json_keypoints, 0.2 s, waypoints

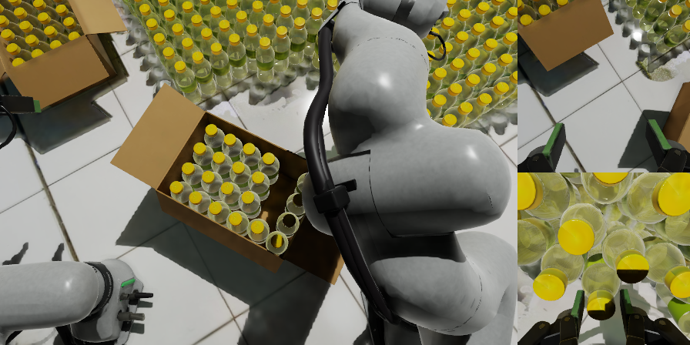R 585 -333 161, -1 -1 -100, -45 -89 1, 45. L 343 445 370, 44 -2 -90, 3 -100 4, 90. Camera 57 -47 925, 28 3 -96, 2 -100 -3
{"right": {"points": [586.4, -331.4, 280.6, 600.1, -303.9, 160.2, 570.6, -361.7, 161.1]}, "left": {"points": [290.4, 447.7, 477.7, 345.0, 390.4, 372.1, 341.3, 500.5, 367.9]}}

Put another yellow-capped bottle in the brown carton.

{"right": {"points": [585.1, -331.0, 283.6, 599.0, -301.9, 163.5, 569.4, -359.8, 163.7]}}
